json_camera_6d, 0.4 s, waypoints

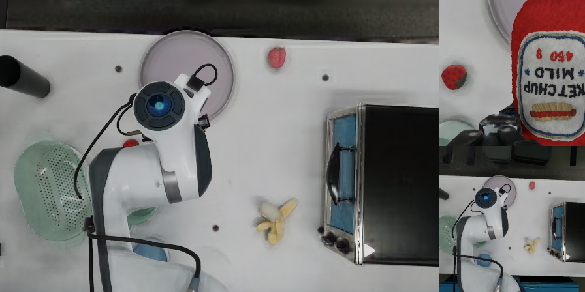R -94 -30 882, -2 5 100, 98 -22 3, 60. Camera 1054, 1 -4 -100
{"arm": {"position": [-0.094, -0.030, 0.882], "rotation": [-0.219, -0.975, 0.043, 0.976, -0.218, 0.027], "gripper": 0.060}}

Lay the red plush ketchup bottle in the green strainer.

{"arm": {"position": [-0.232, 0.027, 0.880], "rotation": [-0.273, -0.961, 0.044, 0.962, -0.272, 0.027], "gripper": 0.020}}
